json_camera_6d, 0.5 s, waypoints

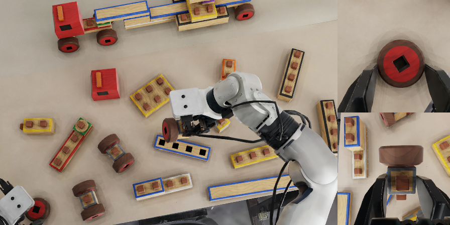R 34 28 845, -51 43 74, -20 -90 38, 31. L -294 216 886, 36 -5 93, 68 70 -23, 51. Camera 929, 0 -32 -95
{"right": {"position": [0.034, 0.028, 0.845], "rotation": [-0.836, -0.046, -0.547, -0.201, -0.901, 0.384], "gripper": 0.031}, "left": {"position": [-0.294, 0.216, 0.886], "rotation": [0.640, -0.712, -0.290, 0.677, 0.701, -0.226], "gripper": 0.051}}

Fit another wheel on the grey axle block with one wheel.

{"right": {"position": [0.034, 0.028, 0.845], "rotation": [-0.836, -0.046, -0.547, -0.202, -0.901, 0.383], "gripper": 0.000}, "left": {"position": [-0.294, 0.208, 0.867], "rotation": [0.637, -0.712, -0.296, 0.676, 0.700, -0.231], "gripper": 0.008}}
